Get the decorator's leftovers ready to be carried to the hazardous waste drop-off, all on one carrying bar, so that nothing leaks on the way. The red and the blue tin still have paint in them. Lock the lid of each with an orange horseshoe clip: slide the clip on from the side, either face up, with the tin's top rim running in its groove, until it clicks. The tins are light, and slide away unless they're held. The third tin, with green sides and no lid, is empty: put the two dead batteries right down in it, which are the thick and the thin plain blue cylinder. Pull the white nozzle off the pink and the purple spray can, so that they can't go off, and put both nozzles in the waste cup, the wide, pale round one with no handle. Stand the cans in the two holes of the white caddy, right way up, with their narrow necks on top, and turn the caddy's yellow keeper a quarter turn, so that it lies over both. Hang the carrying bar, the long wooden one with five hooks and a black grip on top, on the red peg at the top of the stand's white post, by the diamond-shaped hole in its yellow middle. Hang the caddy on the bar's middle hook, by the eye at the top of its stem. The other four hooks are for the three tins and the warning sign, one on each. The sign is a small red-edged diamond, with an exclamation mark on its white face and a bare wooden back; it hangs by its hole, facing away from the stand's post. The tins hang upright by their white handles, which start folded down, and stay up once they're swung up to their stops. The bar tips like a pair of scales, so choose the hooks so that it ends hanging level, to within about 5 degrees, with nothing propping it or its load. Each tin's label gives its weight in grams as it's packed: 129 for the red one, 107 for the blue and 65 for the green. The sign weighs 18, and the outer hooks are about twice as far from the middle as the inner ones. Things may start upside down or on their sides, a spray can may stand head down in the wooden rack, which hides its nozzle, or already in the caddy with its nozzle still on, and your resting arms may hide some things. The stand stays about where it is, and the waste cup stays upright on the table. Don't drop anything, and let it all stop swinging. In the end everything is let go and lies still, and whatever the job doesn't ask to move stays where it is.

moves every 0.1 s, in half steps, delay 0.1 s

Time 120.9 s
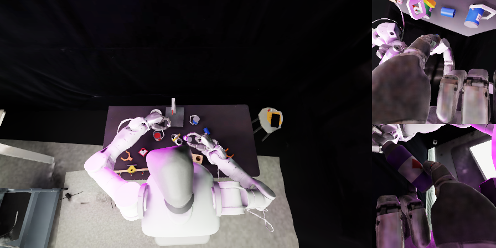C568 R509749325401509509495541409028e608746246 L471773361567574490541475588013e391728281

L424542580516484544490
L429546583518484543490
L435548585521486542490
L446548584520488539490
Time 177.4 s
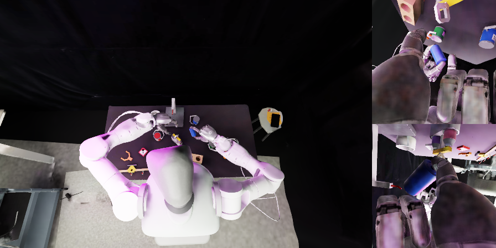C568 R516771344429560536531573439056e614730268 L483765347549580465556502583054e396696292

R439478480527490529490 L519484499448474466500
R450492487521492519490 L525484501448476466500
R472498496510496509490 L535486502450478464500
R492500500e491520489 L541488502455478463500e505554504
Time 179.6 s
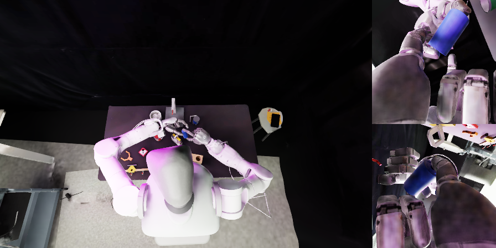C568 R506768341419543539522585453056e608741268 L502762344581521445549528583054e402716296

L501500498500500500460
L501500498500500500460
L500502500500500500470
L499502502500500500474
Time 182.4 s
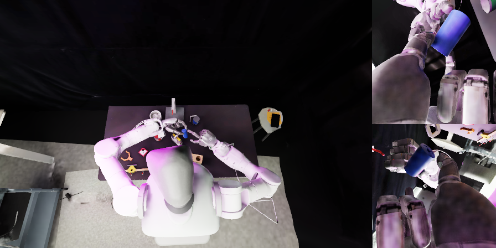C568 R516763336419546536523582448074e616729260 L504762343581523446548527583030e404716297

R578478475451500481500 L588502485521500513490
R593472469442500478500 L606512481527498514490
R600470467438500477500 L613526479527498514490
R601470468436500477500 L613538479526500516490
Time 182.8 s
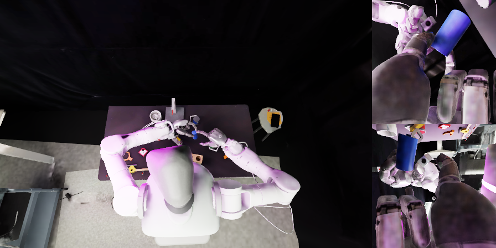C568 R535757329427568512533549420074e623707253 L525765340579540453544516588030e414716303

R597470468438500477500 L608548480526500516490
R590470471442500478500 L606554480525500514490
R569476479457500483500 L596560480521500513490
R550482486470500489500 L587562482519500512490
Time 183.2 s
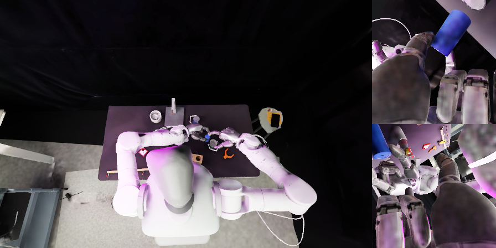C568 R553752323439576481538507408074e624691247 L547776336574557463542504590030e431719308

R525492493485500495500 L565550486516498509490
R506496500 L545536488511500505490
L522520496e520520496
L507506498e501512496
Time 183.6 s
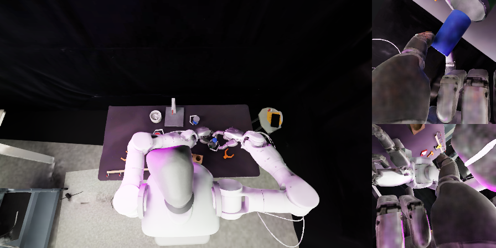C568 R556751322440576475538500408074e624688245 L557784334571563468542498591030e442723309

hold
hold
hold
L495516503499500502490
L491534502499500504490
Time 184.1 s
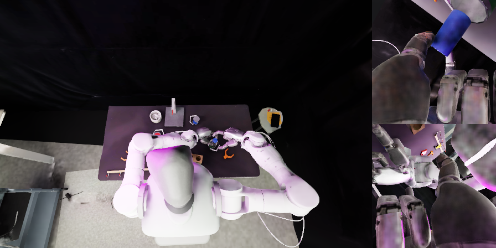C568 R556751322440576476538500408074e624688245 L557785335571563468542499591030e443725308

L494544498
L496546499
L498540499
L498532499
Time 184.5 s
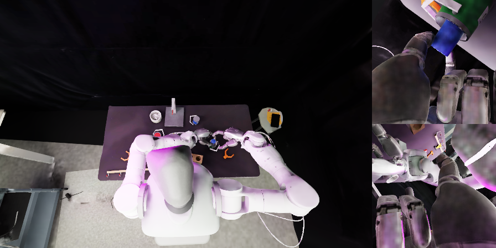C568 R556751322440576476538500408074e624688245 L556795335570564468542500591030e444729307

L496518501
L491510503e490520493
L493504502e490516493
L498504501
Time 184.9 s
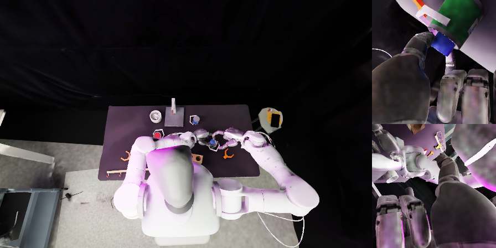C568 R556751322440576476538500408074e624688245 L554797335570564468542500591030e444732306

hold
hold
hold
L501500498500500500514
L501500498500500500514
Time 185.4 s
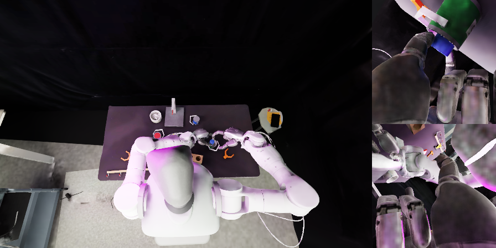C568 R556751322440576476538500408074e624688245 L554797335570564468542500591030e444733306

L500500500500500500514
hold
hold
hold
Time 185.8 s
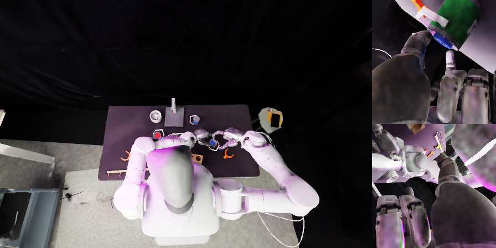C568 R556751322440576476538500408074e624688245 L554797335570564468542500591038e443732306

hold
L496478501
L491458503
L489456509
L492462506
L495480503
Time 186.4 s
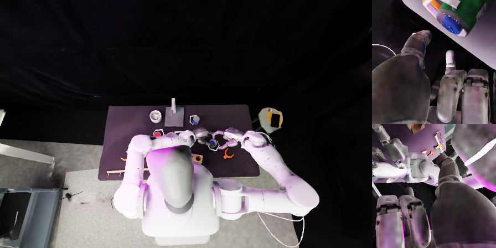C568 R556751322440576476538500408074e624688245 L553789336570564468542500591038e440728307

L498496501
hold
hold
L481482488506500502496
L461464476512500502500
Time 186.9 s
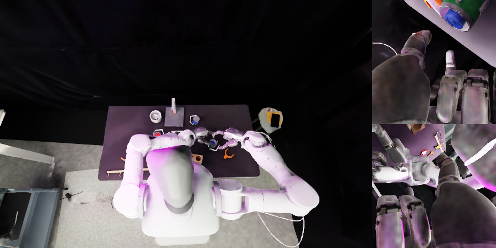C568 R556751322440576476538500408074e624688245 L551787334570565468542499591038e436725308

L434460468514500502500
L414466458516500503500
L400486458513496506500
L394506458510496509500
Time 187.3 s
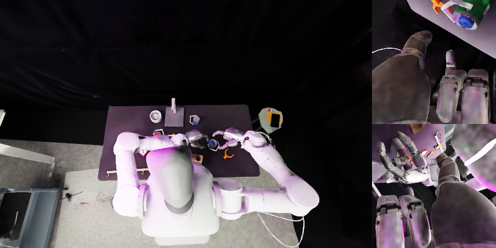C568 R556751322440576476538500408074e624688245 L535781325568569476542490590037e421717306

L392520457507496511500
L391524459507494512500
L393526460505494512500
L393528460505494512500
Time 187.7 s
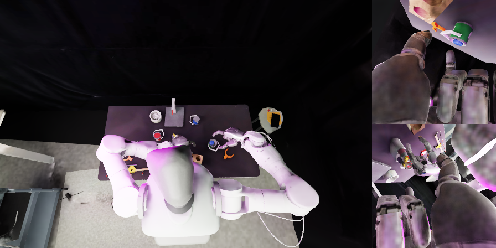C568 R556751322440576476538500408074e624688245 L512786316562576481540490591037e405711299

L396536456504494514500
L400542458502492515500
L414554460497490518500
L426562461492490519500
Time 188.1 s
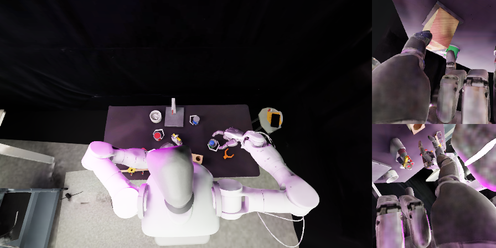C568 R556751322440576476538500408074e624688245 L491795307553583485536493593037e394708290

L447550469494492513500
L463536478495494509500
L482518490496498505500
L494504498
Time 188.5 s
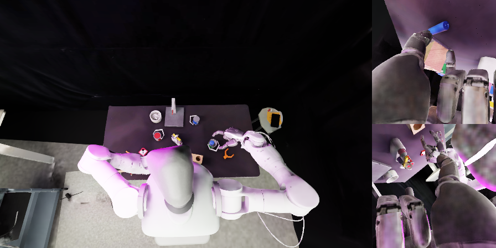C568 R556751322440576476538500408074e624688245 L482804302548586484533500595037e391709287

Le494506492
Le494506492
hold
hold
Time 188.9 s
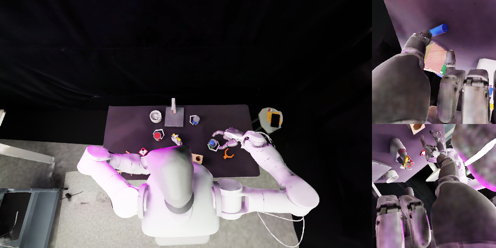C568 R556751322440576476538500408074e624688245 L482804302547587483533500594037e390710286

hold
hold
L512516495502498501488
L524530490502498501488
L526528491
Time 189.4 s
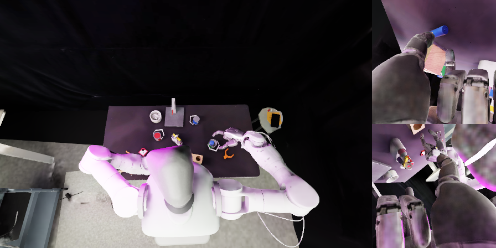C568 R556751322440576476538500408074e624688245 L484807301547587485532499595024e392713288

L521524494
L512518495e502528494
L507512498e492524485
L501512498
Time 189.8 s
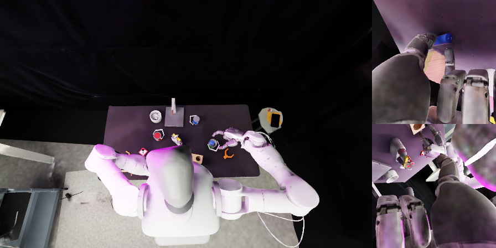C568 R556751322440576476538500408074e624688245 L488810300547587485532499595024e395718289

L501510498
L500506500
hold
hold
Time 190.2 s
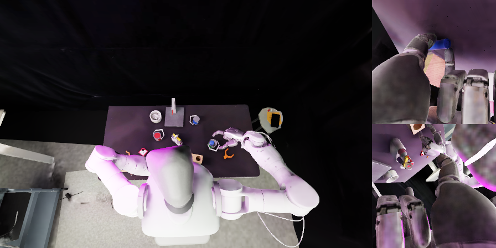C568 R556751322440576476538500408074e624688245 L487812300547587485532499595024e395719289

hold
L500500500500500500477
L500500500500500500477
L500500500500500500493
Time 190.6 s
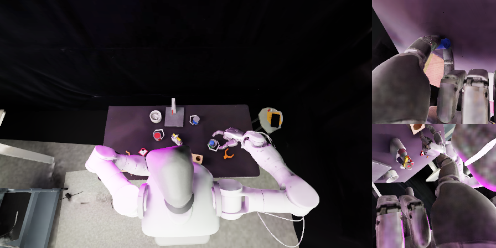C568 R556751322440576476538500408074e624689246 L487812300547587485532499595010e394719288

L500500500500500500493
L500500500500500500493
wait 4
R470504510501496504462 L499470502
R442506520501492511462 L498442501499500498493
R412508530500488515485 L481418515487498481493
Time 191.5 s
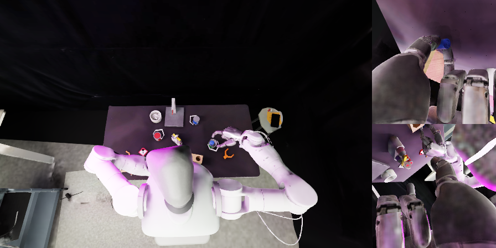C568 R550751324438574474541502409035e624697250 L488806300548586484532499595010e391716285

R393510537501486517500 L465402525477500466493
R384510540503486520500 L465400546474498455493
R382510540502484521500 L473404563472496448493
R380510539500484521500 L483416578472496446493
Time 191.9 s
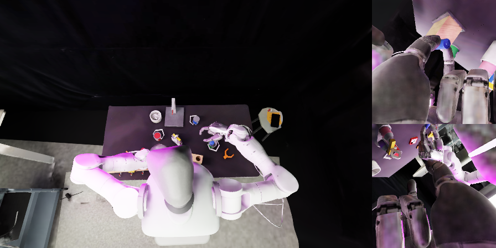C568 R527754333432566468549509414035e618719264 L481785309573561469533508594010e383710276

R380508539500484521500 L493426586471496443493
R387508537503484520500 L503438587471496443493
R392508534503484518500e423546577 L507446588473494444493
R417506525500488513500e439526559 L514466579472492446493e523616486
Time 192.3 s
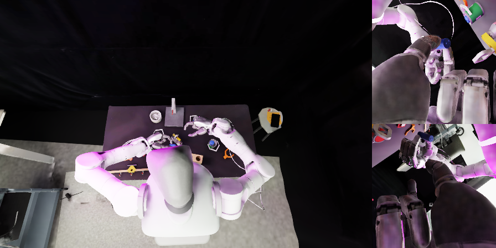C568 R503756341427556460557517420035e605736279 L481770328591519464534513593010e386718277

R440502518501492511500 L517484570471488450493e533632474
R470502510500496506500 L518496553476488462493e537604482
R491500502 L514502536483492474493
L509500517491498487493
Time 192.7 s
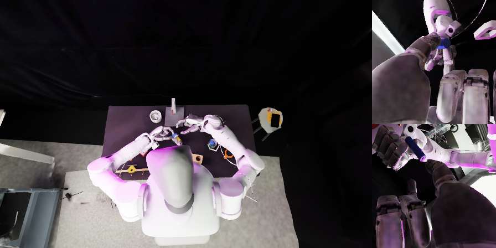C568 R496756344426552458559520422035e597739286 L484769340595486471532519593010e391736275

L503500503
hold
hold
hold
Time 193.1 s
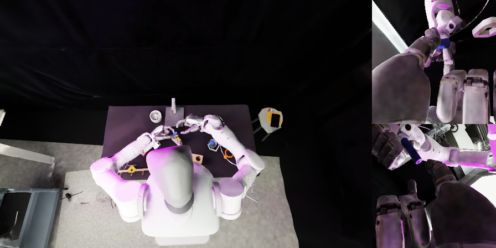C568 R496756343426552458559520422035e596740286 L485769340594485471532520593010e393738275

hold
R482514490499500504500
R466528481500500508500
R465530479499498510500
R468528480497498510500
R480516490
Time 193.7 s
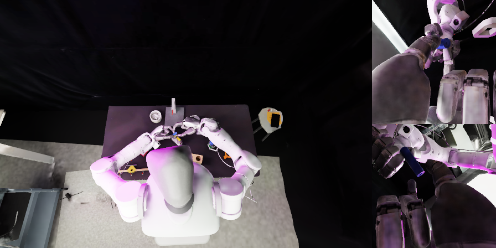C568 R489762339423547456558523422035e594743286 L485769340594485471532520593010e393738275

R494504498
hold
hold
R500498500500500500464
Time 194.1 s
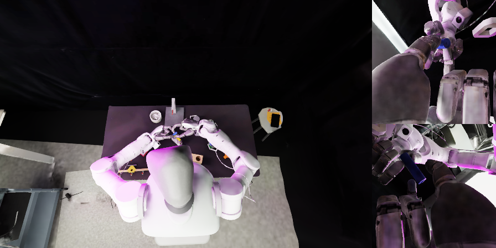C568 R488763339423546456558523422035e593744285 L485769340594485471532520593010e393738275

R500498500500500500464
R499500502500500500491
R499500502500500500492
R500500500500502500492
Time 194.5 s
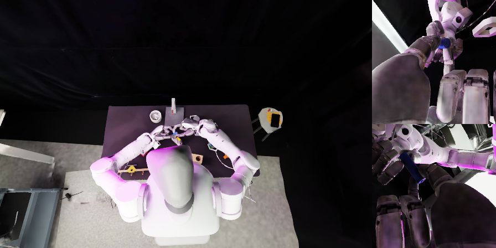C568 R488763339423546456559523422012e593744285 L485769340594485471532520593009e393738275

hold
hold
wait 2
L500500500500500500524
L500500500500500500524
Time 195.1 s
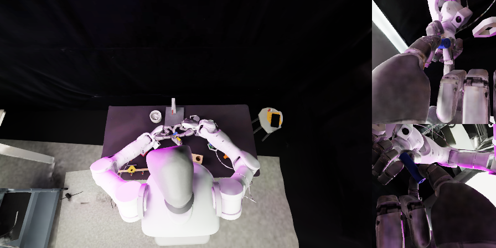C568 R488763339423546456558523422012e593744285 L485768340594485471532520593011e393738275

L500500500500500500516
hold
hold
hold
